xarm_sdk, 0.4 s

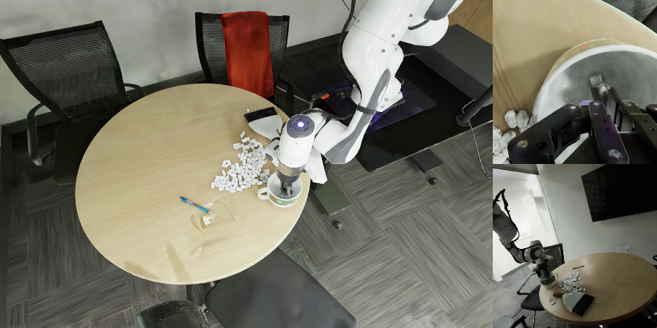R 549 235 49, 0 0 -100, 40 92 0, 12. Camera 864 583 897, -24 -50 -83, -90 43 0
arm.set_servo_cartesian([549.2, 235.3, 48.5, -179.9, -0.2, 156.6])
arm.set_gripper_position(118)

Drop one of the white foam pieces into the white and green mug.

arm.set_servo_cartesian([547.4, 234.5, 51.3, -179.9, -0.3, 156.5])
arm.set_gripper_position(0)
